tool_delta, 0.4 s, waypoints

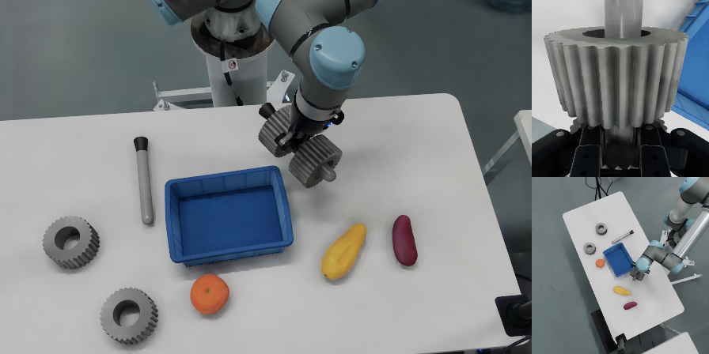R 74 810 486, -10 99 12, -76 1 -65, 25. Camera 966, 1 89 45, 100 -1 0

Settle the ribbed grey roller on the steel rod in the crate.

R524638496510499562476
